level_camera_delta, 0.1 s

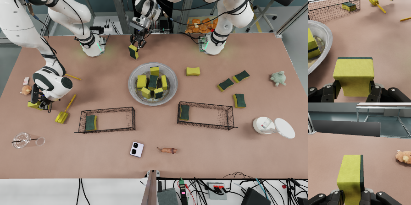R -807 836 288, -84 50 -20, -24 0 97, 28. L -170 824 753, -45 61 -65, -82 0 57, 51. Camera 931, -1 94 34, 100 1 0

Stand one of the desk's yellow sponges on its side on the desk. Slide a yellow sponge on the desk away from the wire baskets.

R498502501500500500472 L500501501500500500459
